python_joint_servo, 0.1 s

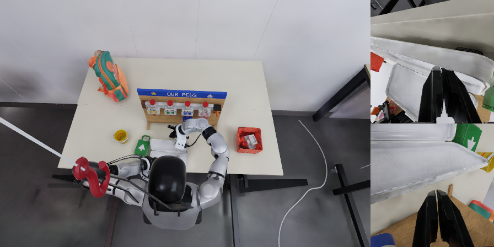R joints -92 -33 75 40 -10 -55 43, 313 38 98, 1 57 -82, 0 82 57, 0. L joints -52 90 -92 -38 86 7 -11, 212 104 17, 50 -54 -68, 40 84 -37, 0. Camera -107 -45 1069, 46 1 -89, 4 -100 1
right.servo_j([-1.611, -0.578, 1.314, 0.704, -0.174, -0.951, 0.748])
right.gripper.move(0.000)
left.servo_j([-0.915, 1.564, -1.598, -0.656, 1.507, 0.123, -0.201])
left.gripper.move(0.000)

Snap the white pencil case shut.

right.servo_j([-1.615, -0.573, 1.313, 0.712, -0.173, -0.958, 0.753])
left.servo_j([-0.915, 1.568, -1.598, -0.662, 1.505, 0.120, -0.205])
